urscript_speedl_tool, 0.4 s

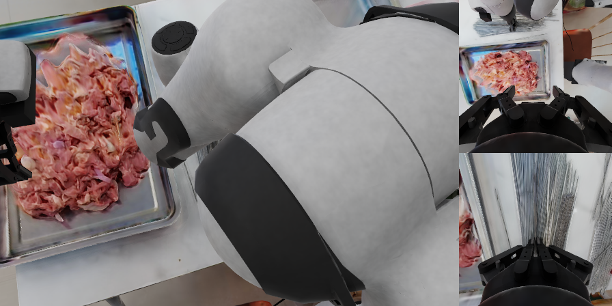R -53 809 381, 9 100 0, 97 -9 21, 4. L -297 533 232, 2 100 0, 16 0 -99, 85. Camera 845, -1 92 38, 100 1 0

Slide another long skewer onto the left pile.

speedl(in_tool([-0.001, -0.001, 0.009, 0.00, 0.00, 0.00]), a=5) # right
rq_move(254) # right
speedl(in_tool([0.000, 0.000, 0.000, 0.00, 0.00, 0.00]), a=5) # left
rq_move(0) # left
